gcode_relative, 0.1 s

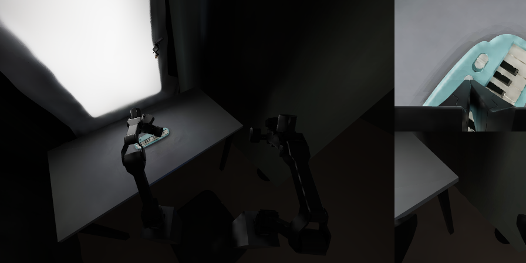R 353 -256 280, 77 -1 -64, -2 -100 -1, 86. L 519 372 59, 53 -17 -83, -30 -96 1, 0. Camera -112 38 863, 62 4 -78, 5 -100 -1

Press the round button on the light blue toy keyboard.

T2 G91 G1 X3.7 Y-1.2 Z-1.3 A0.2 B-0.1 C-0.2 S0.0
